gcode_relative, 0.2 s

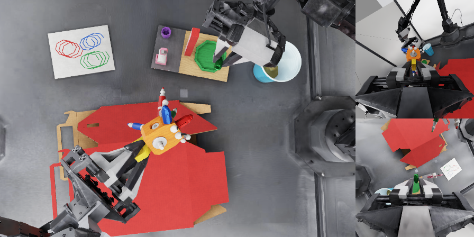R 153 -143 200, -45 35 -83, 42 89 15, 13. L -18 11 303, 67 -72 -15, -64 -46 -62, 12. Camera 1 -9 867, 6 -7 -100, -2 -100 7

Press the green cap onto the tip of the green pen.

T1 G91 G1 X-19.5 Y13.0 Z6.6 A1.0 B3.4 C-2.4 S0.0
T2 G91 G1 X-4.3 Y-8.3 Z-3.7 A-0.9 B-2.4 C1.6 S0.0
